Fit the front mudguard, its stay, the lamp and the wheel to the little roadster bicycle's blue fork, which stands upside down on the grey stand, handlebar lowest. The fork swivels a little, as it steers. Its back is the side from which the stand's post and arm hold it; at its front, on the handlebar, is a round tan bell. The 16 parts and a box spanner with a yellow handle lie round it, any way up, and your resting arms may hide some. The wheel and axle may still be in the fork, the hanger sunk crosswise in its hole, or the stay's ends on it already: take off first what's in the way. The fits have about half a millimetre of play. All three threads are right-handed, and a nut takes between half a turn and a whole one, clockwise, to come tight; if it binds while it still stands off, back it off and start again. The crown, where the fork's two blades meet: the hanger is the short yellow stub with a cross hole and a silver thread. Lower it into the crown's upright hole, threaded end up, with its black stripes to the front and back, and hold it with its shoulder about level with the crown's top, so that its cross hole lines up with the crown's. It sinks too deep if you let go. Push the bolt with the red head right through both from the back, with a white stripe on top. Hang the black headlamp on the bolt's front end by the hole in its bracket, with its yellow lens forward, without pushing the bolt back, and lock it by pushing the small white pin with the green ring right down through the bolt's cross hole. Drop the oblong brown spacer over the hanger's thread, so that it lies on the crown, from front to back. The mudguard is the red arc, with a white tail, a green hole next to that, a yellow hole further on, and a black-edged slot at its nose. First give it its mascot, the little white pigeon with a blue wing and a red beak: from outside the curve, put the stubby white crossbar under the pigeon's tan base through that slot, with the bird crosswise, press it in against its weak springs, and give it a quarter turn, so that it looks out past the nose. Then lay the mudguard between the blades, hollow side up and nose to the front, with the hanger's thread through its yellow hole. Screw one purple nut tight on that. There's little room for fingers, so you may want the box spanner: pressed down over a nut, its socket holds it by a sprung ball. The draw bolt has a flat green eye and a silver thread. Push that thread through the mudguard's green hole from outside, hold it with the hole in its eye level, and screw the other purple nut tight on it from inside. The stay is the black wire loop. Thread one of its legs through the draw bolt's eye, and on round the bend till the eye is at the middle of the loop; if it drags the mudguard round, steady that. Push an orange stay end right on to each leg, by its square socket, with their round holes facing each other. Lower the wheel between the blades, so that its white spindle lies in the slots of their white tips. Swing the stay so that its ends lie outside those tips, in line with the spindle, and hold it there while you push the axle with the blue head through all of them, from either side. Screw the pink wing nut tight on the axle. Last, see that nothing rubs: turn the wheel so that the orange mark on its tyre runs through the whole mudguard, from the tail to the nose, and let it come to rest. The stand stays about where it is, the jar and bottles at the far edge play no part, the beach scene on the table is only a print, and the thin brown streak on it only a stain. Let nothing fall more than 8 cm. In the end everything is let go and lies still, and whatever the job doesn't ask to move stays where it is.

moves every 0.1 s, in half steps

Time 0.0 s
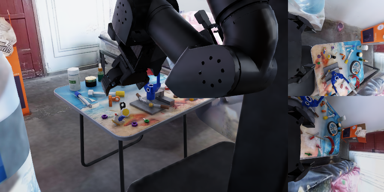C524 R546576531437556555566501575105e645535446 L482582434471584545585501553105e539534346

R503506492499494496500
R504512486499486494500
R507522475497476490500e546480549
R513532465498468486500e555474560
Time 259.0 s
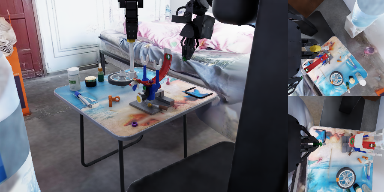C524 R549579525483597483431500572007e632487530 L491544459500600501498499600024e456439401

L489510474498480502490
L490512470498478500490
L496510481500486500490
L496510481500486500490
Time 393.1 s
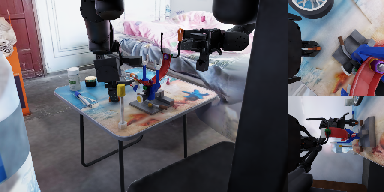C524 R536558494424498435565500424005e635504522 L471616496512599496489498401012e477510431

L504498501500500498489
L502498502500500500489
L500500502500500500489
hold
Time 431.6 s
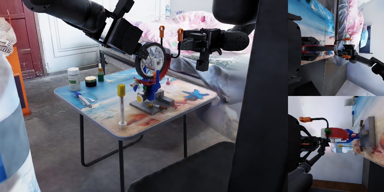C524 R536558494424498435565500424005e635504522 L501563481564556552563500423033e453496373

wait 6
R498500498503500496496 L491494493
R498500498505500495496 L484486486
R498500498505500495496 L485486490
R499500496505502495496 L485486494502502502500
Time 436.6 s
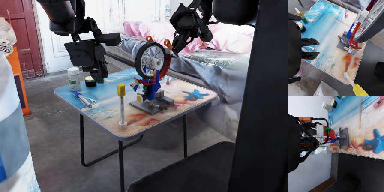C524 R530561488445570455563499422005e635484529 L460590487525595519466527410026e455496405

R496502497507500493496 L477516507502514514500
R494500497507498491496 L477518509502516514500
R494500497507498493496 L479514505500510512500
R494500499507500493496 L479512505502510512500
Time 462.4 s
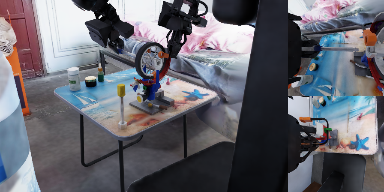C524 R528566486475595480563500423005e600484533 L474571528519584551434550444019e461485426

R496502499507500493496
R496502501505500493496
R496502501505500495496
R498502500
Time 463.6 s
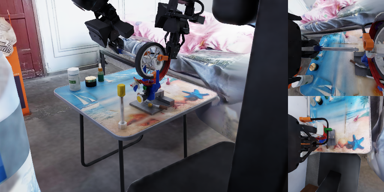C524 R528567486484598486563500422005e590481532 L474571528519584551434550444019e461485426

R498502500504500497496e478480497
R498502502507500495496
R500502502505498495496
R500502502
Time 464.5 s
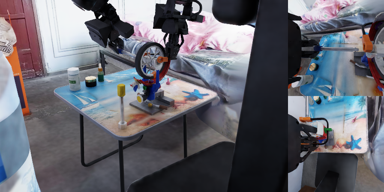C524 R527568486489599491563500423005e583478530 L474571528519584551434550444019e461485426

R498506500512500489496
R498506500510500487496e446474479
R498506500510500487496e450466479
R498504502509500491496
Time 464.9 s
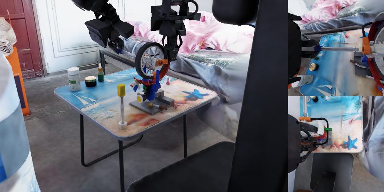C524 R527569486498600498563500423005e574475527 L474571528519584551434550444019e461485426

R498502502505500495496
hold
Re492484497
Re494484497
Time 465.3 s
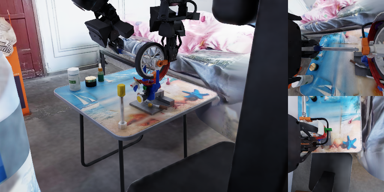C524 R527570486500600499563500423005e572473525 L474571528519584551434550444019e461485426

hold
hold
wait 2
L502500498
L504498497502500498490
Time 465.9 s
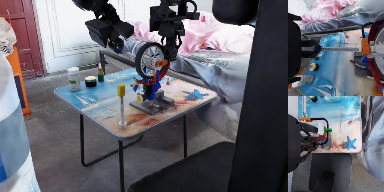C524 R527569486499600499563500423005e572473525 L474570528519583552434550444019e461485426

L505500495
L505502495
L507502495
L507502493
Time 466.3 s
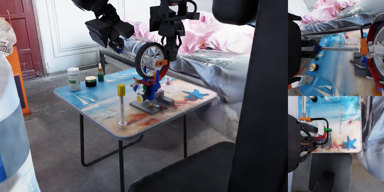C524 R527569486499600499563500423005e572473525 L474570528520583552434551445019e460485425

L505502493
L505502495
L504502497
L503502496
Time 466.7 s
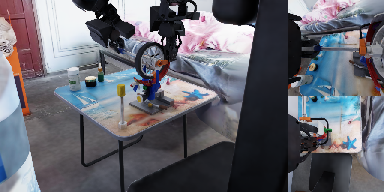C524 R527569486499600499563500423005e572472525 L475570527520583552434551445019e460485424

L503502496
L501502496
L503504496
L503504496
L504504497
L504504497
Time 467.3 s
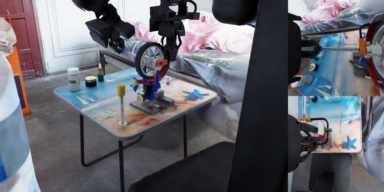C524 R527569486499600499563500423005e572472525 L475570527520583553434551445019e460485424

L504504497
L504502497
L503502496
L503502496
L503502494
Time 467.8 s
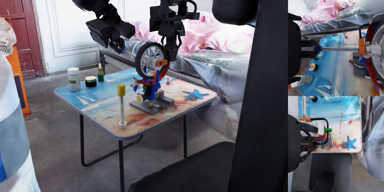C524 R527569486499600499563500423005e572472525 L475570527520583552434551445019e459485424

L503502494
L503502494
L505502495
L505502493
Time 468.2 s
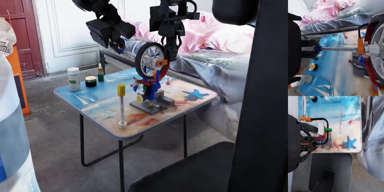C524 R527569486499600499563500423004e572472525 L475570526520583552434551445019e459484423

L507502493
L507502493
L509502493
L509502491
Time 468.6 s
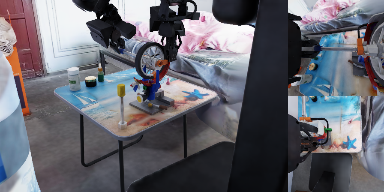C524 R527569486499600499563500423004e572472525 L475570526519583553434551444020e458484422

L511504491
L512504489
L513504490
L516506488
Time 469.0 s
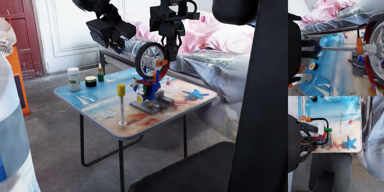C524 R527569486499600499563500423004e572472525 L475570525518583553434551444020e458484421

L517506490
L520506489
L522506487
L522506489496504497490
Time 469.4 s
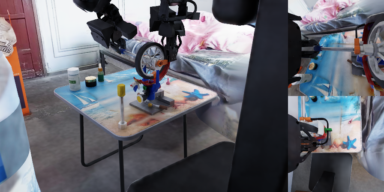C524 R527569486499600499563500423004e572473525 L477570524519583553434550444019e457484420

L513506494
L506504497
L504502497
L504502497
L504502497
L504502497
L504502497
L504502499
L504502499
L504502499
L504502499
L504502499
L504502499
L504502499
L504502499
L502500498
L500498500
L498498498
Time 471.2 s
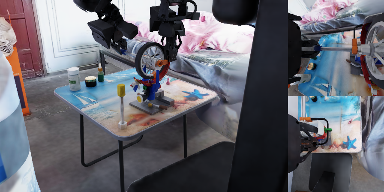C524 R527569486499600499563500423004e572473525 L477570523520583552434550444019e457484420

L498500498
L498502500
L496502501
L498502502
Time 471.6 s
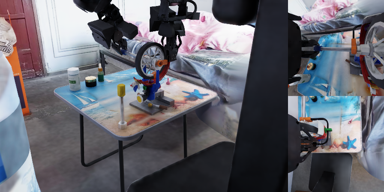C524 R527569486499600499563500423004e572472525 L478570523520583552434550444019e457484420

L499502504
L499500504
L499498504
L498496502
L496494501
L496496501
L498498500
hold
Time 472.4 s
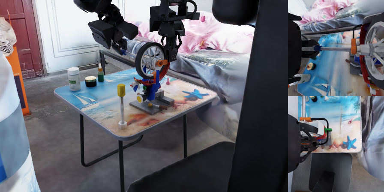C524 R527569486499600499563500423004e572472525 L478570523520583552434550444019e457484420

hold
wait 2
L495498505
L493500509
L490498511
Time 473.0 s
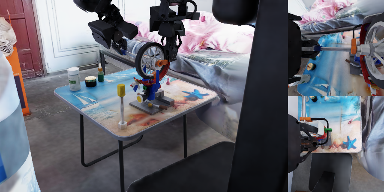C524 R527569486499600499563500423004e572472525 L478571523521583551434550445019e458484421

L488498511
L488498511
L487498510
L489498509
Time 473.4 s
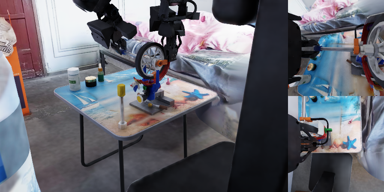C524 R527569486499600499563500423004e572472525 L477571524521583551434550445019e459484422

L489498509
L489498509
L487498508
L489498509
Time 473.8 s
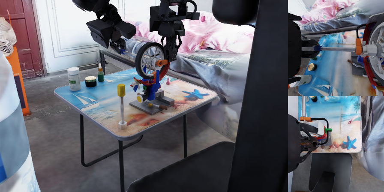C524 R527569486499600499563500423004e572472525 L476570526521583551434550445019e459485423

L489498509
L488498511
L485500508
L485500508
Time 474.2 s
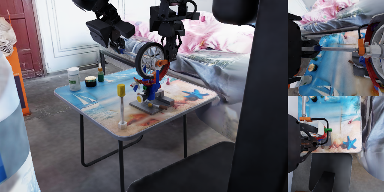C524 R527569486499600499563500423004e572472525 L475570527521583551434551445019e460485425

L487500504
L492500503
L492500501
L492500501
L492500501
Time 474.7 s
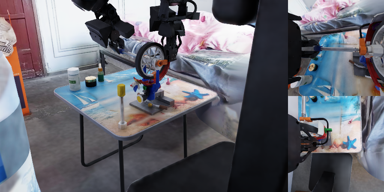C524 R527569486499600499563500423004e572472525 L475570527521583551434551445019e460485425

L494500501
L496498501
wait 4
L502500500
L504502501
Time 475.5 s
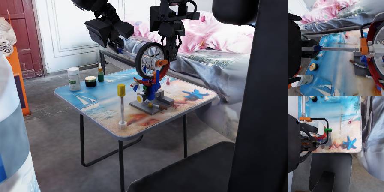C524 R527569486499600499563500423004e572472525 L474570528520583552434550444019e460484425

L506502499
L506502497
L507502495
L506502497
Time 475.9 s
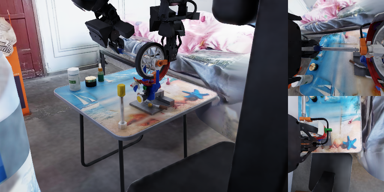C524 R527569486499600499563500423004e572472525 L474570527520583552434550444019e460484424

L506502497
L504502497
L504504497
L504504499
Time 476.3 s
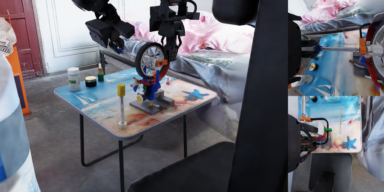C524 R527569486499600499563500423004e572472525 L474570527520583552434550444019e460484424

L506504499
L508502501
L508500501
L508496499
L504496497
L501496496
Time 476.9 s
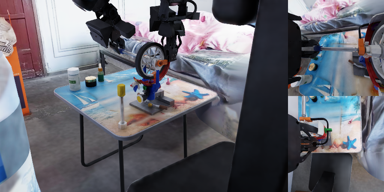C524 R527569486499600499563500423004e572472525 L475570527520583552434550444019e460484424

L500500498
L502502498
L504502499
L506504499
L506504499
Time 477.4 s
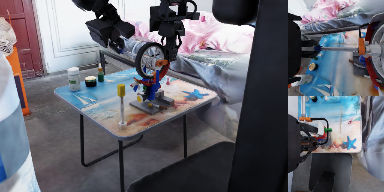C524 R527569486499600499563500423004e572472525 L475570526520583552434550444019e459484423

L509504495
L509502495
L509502493
L509502493
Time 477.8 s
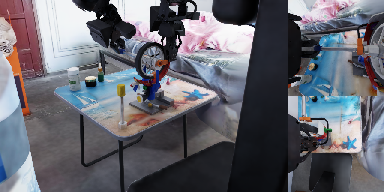C524 R527569486499600499563500423004e572472525 L475570526520583552434550444019e459484423

L509502493
L509502495
L511502495
L513500494
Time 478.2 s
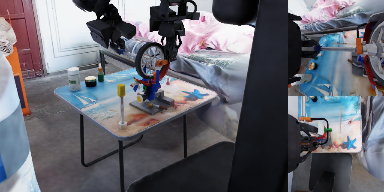C524 R527569486499600499563500423004e572472525 L475570525519583552434550444019e458484422

L513500494
L513502494
L511500495
L513500494
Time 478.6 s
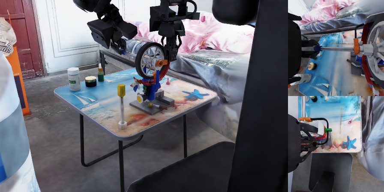C524 R527569486499600499563500423004e572472525 L477570524519583552434550444019e458484421

L511500495
L508500497
L506500499
L506500501
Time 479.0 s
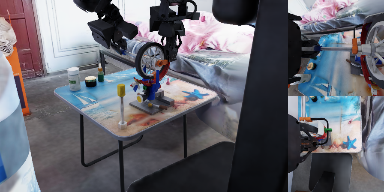C524 R527569486499600499563500423004e572473525 L477570523519583552434550444019e457484420

L506500501
L506500501
L506500501
L506500501
L506500501
L506500501
L506500499
L504500499
L504500499
L504500499
R500500500 L506500501502504498490
R502502502 L506498501502506498490
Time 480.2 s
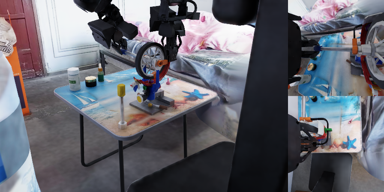C524 R527569486500600499563500423004e572473525 L478570524520583552433551445019e457484420

L506500497
L507500495
Re494486497 L503500494
Re494484497 L505500493
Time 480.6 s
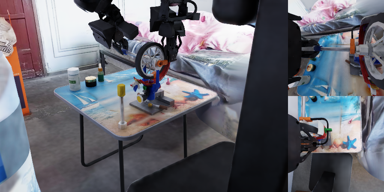C524 R527570486499600499563500422004e572472525 L479570523521583552433551446019e457484420

L505500493
L503500494
L501500494
L501500494
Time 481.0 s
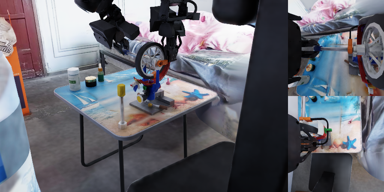C524 R527570486499600499563500423004e571471525 L480570522521583552433551447019e457484419

L503500492
L503500492
L503500492
L501500496
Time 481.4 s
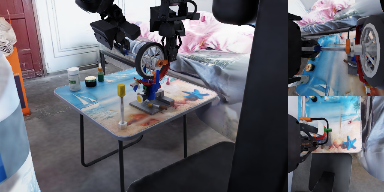C524 R527570486499600499563500423004e571471525 L481570521521583552433551446019e456484418

L501500496
L501500494
L503500492
L503500492
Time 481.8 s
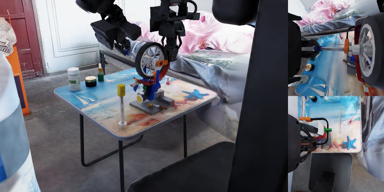C524 R527570486499600499563500423004e571471525 L482570520521583552433551446019e456484417

L503500492
L501500496
hold
Re496492497
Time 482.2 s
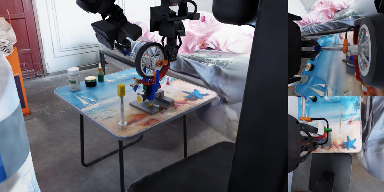C524 R528570486499600499563500423004e571471525 L482570519521583552433551446019e455484416

Re496492497
hold
hold
hold
R500498500 L496500497500498502490
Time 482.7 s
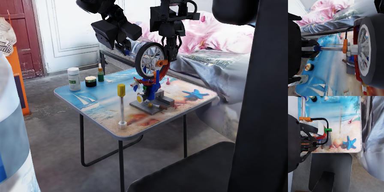C524 R527570486499600499563500423004e571469525 L482570519521583552433551446019e455484416

L495500495502494502490
L495500495
L499500496
L501502494
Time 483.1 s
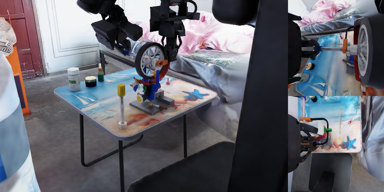C524 R527570486499600499563500423004e571469525 L482570518520582553434551445019e455485414

L503502492
L503502492
L503502494
L503502494
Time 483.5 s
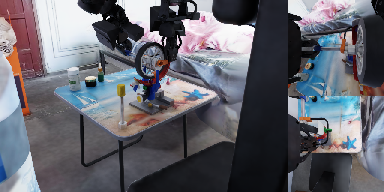C524 R527569486499600499563500423005e571469525 L483570517519582553434551445019e454485413

L503502492
L505502491
L505502493
L503502492
